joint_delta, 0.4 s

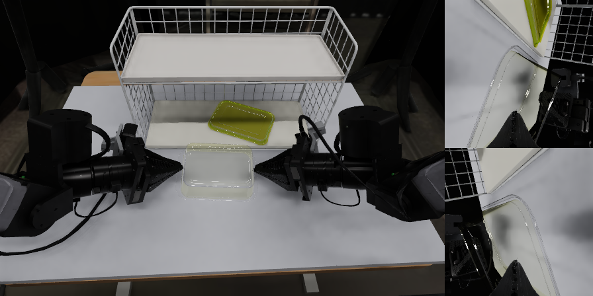R joints 29 90 19 40 -35 75, 253 -64 59, 35 83 -43, -23 -37 -90, 0. L joints -21 84 16 36 39 -70, 256 96 69, 39 -83 -41, 20 -36 91, 0. Camera -18 31 464, 62 -5 -78, -5 -100 2

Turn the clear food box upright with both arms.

R494574449759433201501 L510577444740575797501
